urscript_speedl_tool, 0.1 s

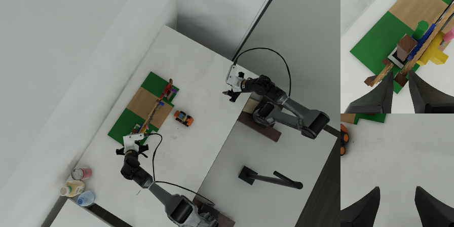R 276 1281 338, -44 88 18, 37 0 93, 46. L -173 1303 81, -7 86 50, 99 0 14, 20. Camera 1440, 0 99 17, 100 0 0

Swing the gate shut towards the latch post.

speedl(in_tool([0.000, 0.000, 0.000, 0.00, 0.00, 0.00]), a=5) # right
rq_move(122) # right
speedl(in_tool([0.012, 0.011, 0.008, 0.00, 0.00, 0.00]), a=5) # left
rq_move(203) # left
